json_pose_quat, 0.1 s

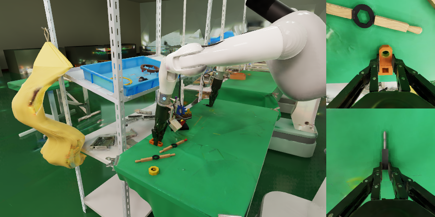R 418 -498 14, 18 -3 -98, -19 -98 0, 13. L 485 223 14, 18 -2 -98, 8 100 0, 26. Camera 2 988 551, 47 -81 -35, -86 -51 0
{"right": {"position": [0.418, -0.498, 0.014], "rotation": [0.009, 0.991, -0.095, 0.090], "gripper": 0.013}, "left": {"position": [0.485, 0.223, 0.014], "rotation": [0.092, 0.040, 0.995, -0.004], "gripper": 0.026}}

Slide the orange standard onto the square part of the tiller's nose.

{"right": {"gripper": 0.000}, "left": {"position": [0.484, 0.222, 0.024], "gripper": 0.013}}
